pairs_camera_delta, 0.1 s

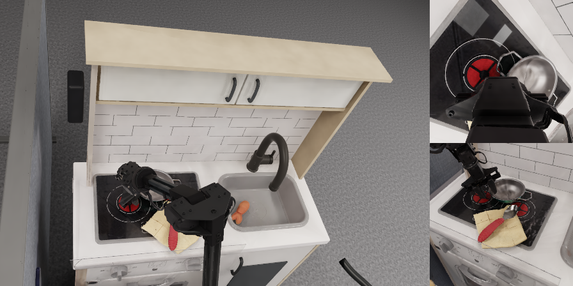R -186 129 1000, -5 43 90, 62 -70 36, 27. Camera 891, 26 -63 -73

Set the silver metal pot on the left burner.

position x=+3 y=+2 z=+4 rotation rx=-0.1 ry=+0.2 rz=+0.5 grip=-27
